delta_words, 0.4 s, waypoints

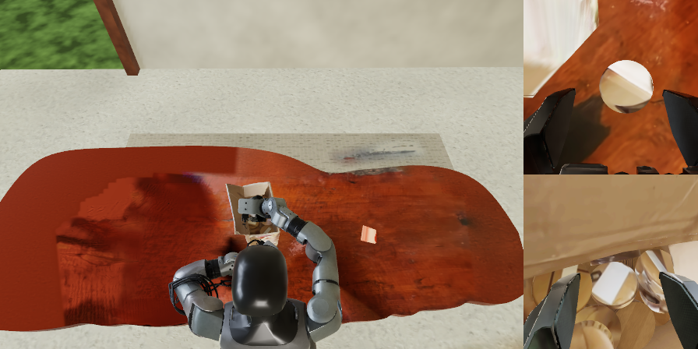R -54 986 523, -50 79 35, 8 -37 93, 55. L 3 1075 361, 38 82 42, 74 1 -68, 66. Camera 1117, -1 82 57, 100 2 0

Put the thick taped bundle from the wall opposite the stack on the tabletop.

R left 13 down 25 away 11 tipaway 0 close 1 L left 51 up 31 near 9 tipaway 1 cw 1 tipright 1 open 1
